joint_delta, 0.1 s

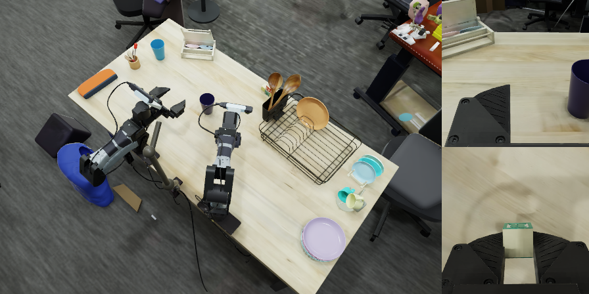R joints 33 79 54 -41 -1 2, 271 -73 95, 33 24 -91, 52 -85 -3, 27. L joints 0 1 1 -4 -1 0, 264 248 167, 100 1 -7, 1 -100 0, 93. Camera -293 -510 1416, 35 30 -89, 65 -76 0

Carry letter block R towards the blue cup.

R596562488567533539473
